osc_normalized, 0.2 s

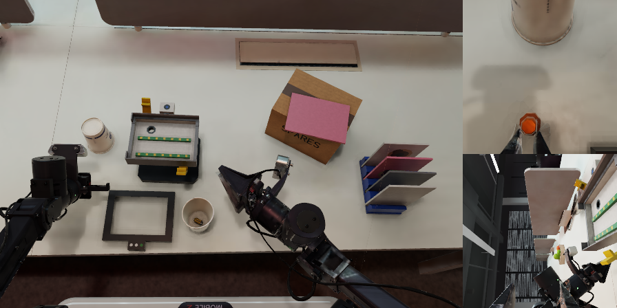R 274 -42 265, 68 73 -4, -2 -3 -100, 33. L 349 296 50, 58 -2 -82, -2 -100 1, 11. Camera 8 -11 957, 41 -6 -91, -2 -100 6

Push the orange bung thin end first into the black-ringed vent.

[0.001, 0.003, -0.004, -0.004, -0.002, 0.003, 0.23, -0.034, -0.060, 0.126, -0.094, -0.005, -0.004, 0.89]
